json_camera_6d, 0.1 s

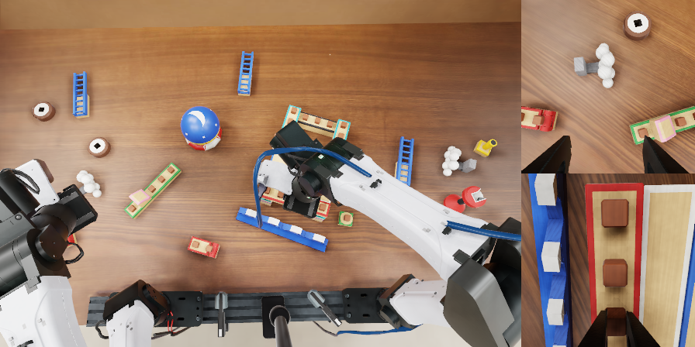R 76 54 711, -13 28 95, 31 -90 31, 13. L -353 57 599, -31 -20 93, 84 -52 17, 43. Camera 780, 0 -30 -95
{"right": {"position": [0.076, 0.054, 0.711], "rotation": [-0.942, -0.334, -0.033, 0.308, -0.899, 0.310], "gripper": 0.013}, "left": {"position": [-0.353, 0.057, 0.599], "rotation": [-0.445, -0.832, -0.331, 0.840, -0.516, 0.166], "gripper": 0.043}}

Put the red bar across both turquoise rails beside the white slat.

{"right": {"position": [0.078, 0.056, 0.714], "rotation": [-0.940, -0.340, -0.028, 0.315, -0.896, 0.311], "gripper": 0.000}, "left": {"position": [-0.353, 0.057, 0.599], "rotation": [-0.446, -0.831, -0.332, 0.840, -0.516, 0.166], "gripper": 0.044}}
